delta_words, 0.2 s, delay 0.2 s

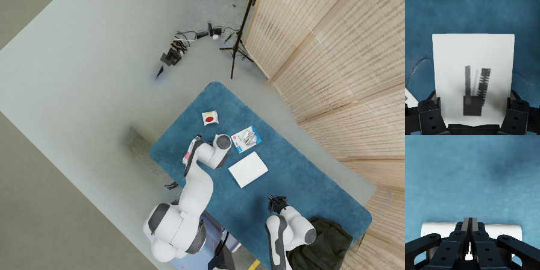R 394 1246 -260, -22 93 30, -83 -1 -56, 2. L 89 1291 55, 0 100 0, -99 0 17, 53. Camera 1385, -1 100 9, 100 1 0

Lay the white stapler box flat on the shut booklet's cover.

R away 1 tipaway 0 close 2 L right 48 up 6 near 39 ccw 10 close 20
